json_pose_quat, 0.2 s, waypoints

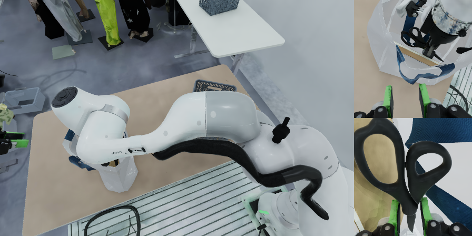R 436 194 120, -4 0 -100, -1 -100 0, 24. L 467 381 339, 17 -57 -81, -85 -51 17, 33. Camera 133 20 774, 48 -17 -86, -35 -94 -1
{"right": {"position": [0.436, 0.194, 0.120], "rotation": [0.002, -1.000, 0.003, 0.019], "gripper": 0.024}, "left": {"position": [0.467, 0.381, 0.339], "rotation": [0.221, 0.839, -0.446, 0.219], "gripper": 0.033}}

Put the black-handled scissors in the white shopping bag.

{"right": {"position": [0.436, 0.193, 0.123], "rotation": [0.002, -1.000, 0.003, 0.021], "gripper": 0.000}}
